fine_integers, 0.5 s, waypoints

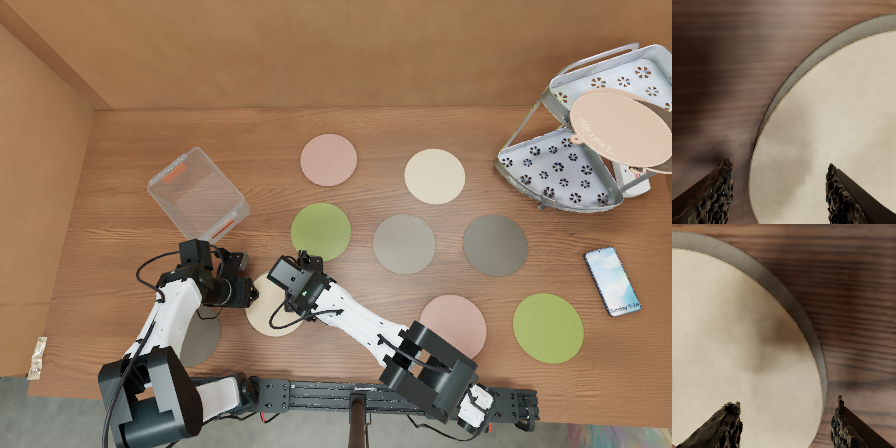R 216 131 33, -1 29 -96, 0 -96 -29, 43. L 224 271 29, 2 -28 -96, 0 -96 28, 45. Camera 152 -10 945, 27 7 -96, 3 -100 -6
21555,13101,3271,-28522,-23,95,4306,22407,27114,2914,28586,-29,307,4504

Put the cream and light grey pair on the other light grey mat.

21400,12949,2390,-28667,-5,237,4160,21602,26976,2356,28604,17,-30,4376
